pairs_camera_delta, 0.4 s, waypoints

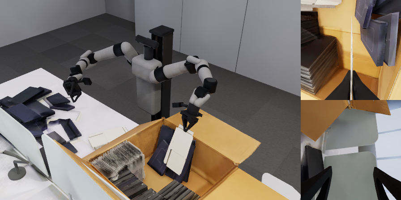R -426 -15 1703, 13 73 -67, -25 -63 -74, 59. L 170 141 1496, -28 91 32, 66 -7 75, 2. Base. Camera 1263, 0 -83 -56

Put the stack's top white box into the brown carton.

R: position x=+1 y=+0 z=+0 rotation rx=-0.2 ry=+0.2 rz=+0.0 grip=+2 | L: position x=-5 y=+32 z=+16 grip=-1 | base forward=+0 left=+0 turn_left=+0.0
